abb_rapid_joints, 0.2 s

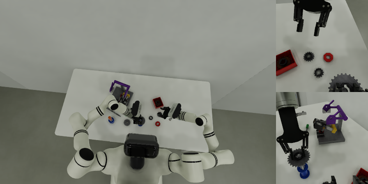R joints 9 83 -97 -107 82 66 -45, 327 -161 173, 33 62 -71, 88 -47 -1, 39. L joints -48 -100 120 86 -77 -73 45, 270 -15 138, -10 -53 -84, -98 19 0, 28. Camera 19 3 1282, 38 0 -92, 3 -100 1
T_ROB_R: MoveAbsJ [9.3,83.1,-97.1,-106.6,81.9,66.1,-44.9], vmax, fine, tool0;
T_ROB_R: g_MoveTo 39.0;
T_ROB_L: MoveAbsJ [-47.7,-100.1,120.1,86.2,-77.5,-73.1,45.1], vmax, fine, tool0;
T_ROB_L: g_MoveTo 27.8;

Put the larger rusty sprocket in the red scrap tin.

T_ROB_R: MoveAbsJ [2.0,79.0,-91.2,-109.7,95.3,70.2,-56.7], vmax, fine, tool0;
T_ROB_R: g_MoveTo 40.1;
T_ROB_L: MoveAbsJ [-47.7,-100.2,120.2,86.2,-77.3,-73.0,45.2], vmax, fine, tool0;
T_ROB_L: g_MoveTo 0.0;
